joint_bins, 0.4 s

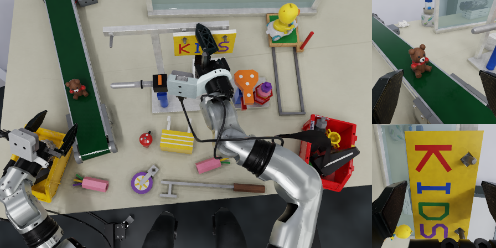R joints -94 -41 69 8 2 46 12, 472 -18 269, 94 30 -16, 16 1 99, 81. L joints -24 46 35 7 -20 35 -58, 345 298 159, 90 -40 -16, -40 -92 1, 76. Camera 138 14 821, 28 0 -96, -2 -100 0

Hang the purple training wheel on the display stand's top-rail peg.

129 121 127 111 129 138 129 254 131 132 124 126 129 125 122 237
